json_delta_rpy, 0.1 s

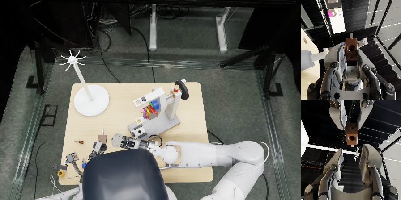R 313 86 278, 25 97 6, -30 2 95, 33. L 298 147 273, 92 -25 29, -30 2 95, 24. Camera 17 -44 1255, 44 -3 -90, -1 -100 2

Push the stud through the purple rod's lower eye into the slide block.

{"left": {"grip": 0.00}}
